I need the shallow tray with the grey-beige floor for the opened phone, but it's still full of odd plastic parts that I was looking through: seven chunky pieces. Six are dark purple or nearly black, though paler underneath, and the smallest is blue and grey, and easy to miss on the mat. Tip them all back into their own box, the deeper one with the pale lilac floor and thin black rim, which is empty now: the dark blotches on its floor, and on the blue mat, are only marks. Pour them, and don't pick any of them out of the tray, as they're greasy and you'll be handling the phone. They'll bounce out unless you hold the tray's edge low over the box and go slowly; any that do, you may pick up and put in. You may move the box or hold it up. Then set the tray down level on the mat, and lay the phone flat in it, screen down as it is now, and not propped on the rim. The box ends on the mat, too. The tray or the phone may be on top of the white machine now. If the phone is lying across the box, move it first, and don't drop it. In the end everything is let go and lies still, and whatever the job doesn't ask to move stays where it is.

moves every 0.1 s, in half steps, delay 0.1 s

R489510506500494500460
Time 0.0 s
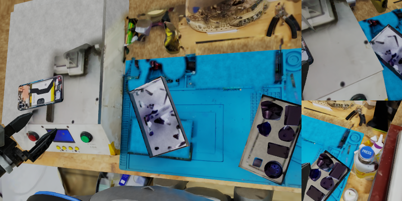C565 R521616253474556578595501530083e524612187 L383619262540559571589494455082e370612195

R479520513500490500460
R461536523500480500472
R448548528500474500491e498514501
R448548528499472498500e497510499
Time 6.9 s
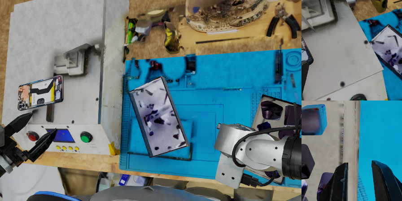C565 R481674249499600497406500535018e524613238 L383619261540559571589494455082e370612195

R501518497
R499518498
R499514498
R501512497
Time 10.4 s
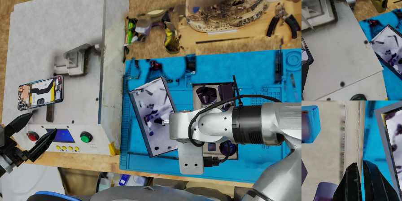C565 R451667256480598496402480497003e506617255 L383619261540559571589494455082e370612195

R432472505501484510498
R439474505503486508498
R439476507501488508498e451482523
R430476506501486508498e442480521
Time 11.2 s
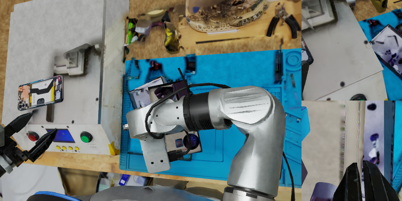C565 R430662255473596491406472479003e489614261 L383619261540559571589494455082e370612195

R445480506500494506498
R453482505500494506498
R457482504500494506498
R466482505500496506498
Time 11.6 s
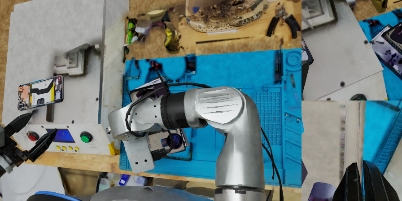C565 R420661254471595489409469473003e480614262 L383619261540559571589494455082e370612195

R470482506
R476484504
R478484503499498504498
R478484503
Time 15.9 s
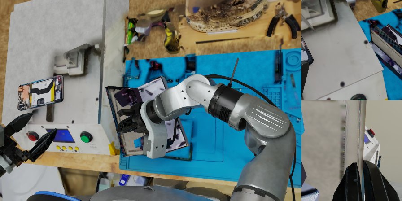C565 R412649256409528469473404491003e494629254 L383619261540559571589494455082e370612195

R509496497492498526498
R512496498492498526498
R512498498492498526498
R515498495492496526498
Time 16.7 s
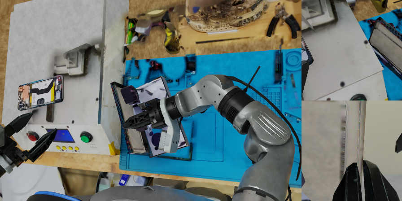C565 R416647258405495468505400501003e493634251 L383619261540559571589494455082e370612195

R523498494494496527498
R527504491495496523498
R525502494495496523498
R530504496497496516498
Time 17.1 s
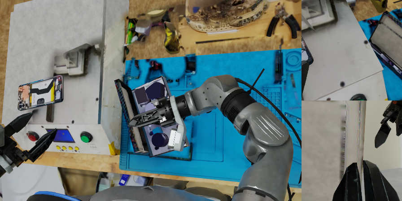C565 R421645259408476469524403504003e493635250 L383619261540559571589494455082e370612195

R534506499499496509498
R536502501
R532502502
R525502498
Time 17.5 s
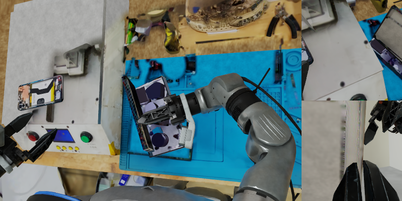C565 R427644261409471469529404504003e495634250 L383619261540559571589494455082e370612195

R522496495
R522488497
R515482495
R509480495
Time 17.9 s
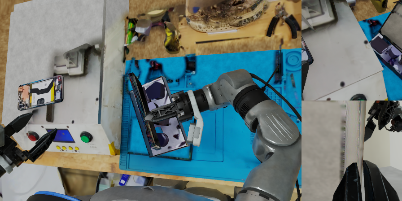C565 R431643261409472468528404504003e497633251 L383619261540559571589494455082e370612195

R503488495
R503494495
R500498494
R500498494
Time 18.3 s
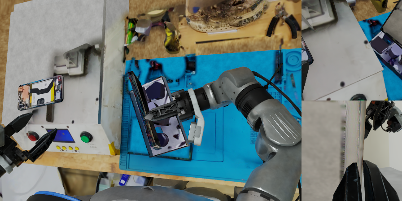C565 R431642262410472468528404505003e498632251 L383619261540559571589494455082e370612195

R500498494
R500498494
R501500496
hold
hold
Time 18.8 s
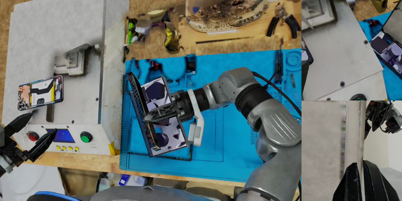C565 R431642261410472467528404505003e498632251 L383619261540559571589494455082e370612195

hold
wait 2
R497498499501500497498
R493496498504502492498
R486492496506502479498
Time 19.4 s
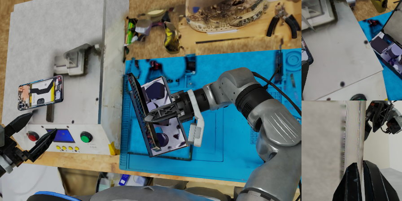C565 R431642260409474467526403504003e499632251 L383619261540559571589494455082e370612195

R482486496510502472498
R479482492510502465498 Le506486485
R474476492513500464498 Le506484485
R472474492513500464498 L495498504504496501500
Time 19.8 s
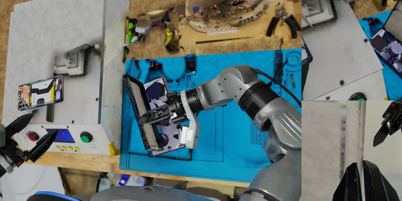C565 R428640259406497467504400498003e502628251 L383620261540560569589493455082e371612194

R472476492513502462498 L487498506509492503500
R475480495510506461498 L473514509515484506500
R478482497508506461498 L464524512518478509500
R489492504501512464498 L453528516521472512500
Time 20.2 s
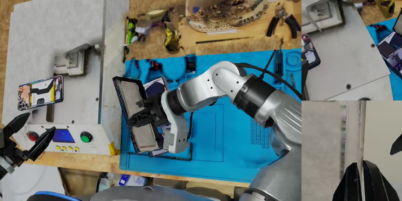C565 R424637258408520468483402489003e504623253 L380620263535553577592497460082e372615192

R501502510496518468498 L451530516521468514500
R515512520488526470498 L449532519521466514500
R523516526485530473498 L449532519522468516500
R526520529483534474498 L447532519520466515500
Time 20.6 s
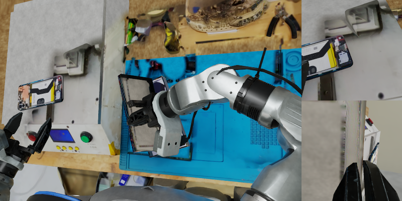C565 R425639260411538476462408495003e507618254 L371624266515541590598507481082e376626190

R529520530484534476498 L446530520519464513500
R529522530483534474498 L446530522519464513500
R531524530483534474498 L446530520518462511500
R531524530483534474498e516502486 L446528522516462511500
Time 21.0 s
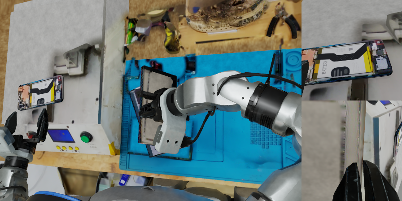C565 R430642265414551489448415513003e512615251 L360630270491529595599513506082e382636191

R533524531485534473498e513502489 L449526523513462508500e516530518
R532522534486536475498 L449528523508458506500e510524524
R535520535487536473498 L451526523507458502500
R535520535485536473498 L452524522504458499500
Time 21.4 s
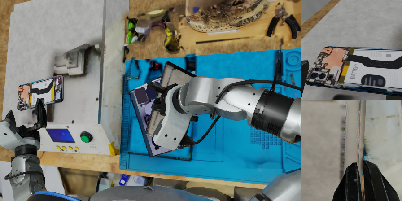C565 R436647269423564499440427533003e514615250 L350634275466520592594514532082e385643197

R537522534485534473498 L452524520501458497500
R537524534485536473498 L458526518497456492500
R537524534487536473498 L464522518495458491500
R537522534486536471498 L470520516492458490500
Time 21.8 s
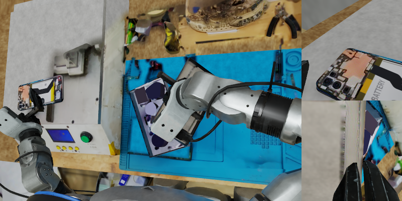C565 R443652274437577507438444554003e514612251 L341638280441520578580507559082e386648210

R536522532484534471498 L471518516490458489500
R538522532485534473498 L479516513487460485500
R541524535487536473498 L485514511486462484500
R540524537487536473498 L492512509486464482500
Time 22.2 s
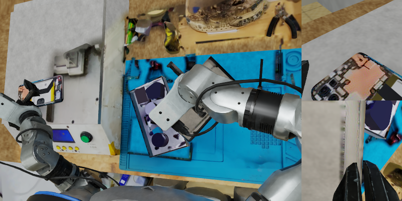C565 R448656277450586509441458569003e512611253 L337640284427528563566502575082e387649224

R540522537486536471498 L496510508485464480500
R542522537486538471498 L504510505484464478500
R542520537486538471498 L508508504484466478500
R541522535487538473498 L513504500486466477500
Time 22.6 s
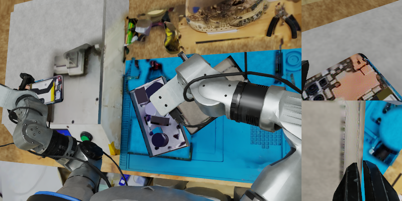C565 R454661282470595507451478585003e507610256 L336641286421546540544499590082e391643243

R542520537487538473498e469506514 L518500498488468477500
R544520536487538473498 L524496496488468477500
R543518541491536472498 L527492498490470476500
R540522539493532473498 L528490497490470476500e528450546
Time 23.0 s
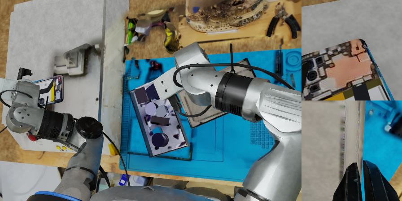C565 R459665285484599501465493593003e501611259 L339641286424560523527497596082e396636255

R537528534494530475498 L530488496492470475500
R528532529497520484498 L533486498495474478500
R522532522501512489498 L531484498496478482500
R514530518504506494498 L523482494496480489500
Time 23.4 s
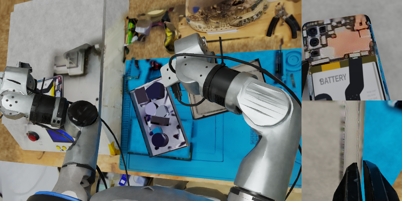C565 R463671289495600496478503598003e495613260 L345641285435576506508498600082e401626262

R511520515504504494498 L512480498499488496500
R508516512505502496498 L513480500499490498500e522468516
R508514512505502496498 L513478502501490497500e524464515
R508514510 L512478498499488496500
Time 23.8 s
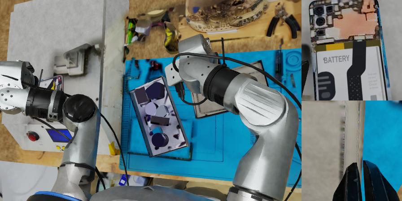C565 R464675289496600496479503598003e494615260 L348641285441581502501499600082e404622265

R506512513 L505480496499488498500
R506514511 L506478500500490500500
R508512510 L506476500500490500500
R508510510 L509474501500490500500e518466509
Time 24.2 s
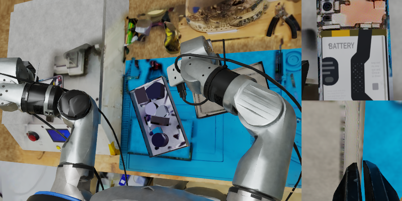C565 R464677289496600496480503598003e494616260 L351641284447585497494500600082e406617267

R508506510 L503476503501494504500e515472508
R507504508 L496478499501494508500
R507504508 L492480501501498510500
R507504508 L493476504502500512500
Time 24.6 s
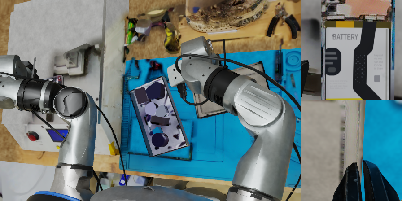C565 R464678289496600496480503598003e494617260 L352641283451587494490501600082e408613267

R507504508 L494474506502500512500
R506504506 L493474504502500512500
R506504506 L492478503503498509500
R506504506 L494486502504500505500
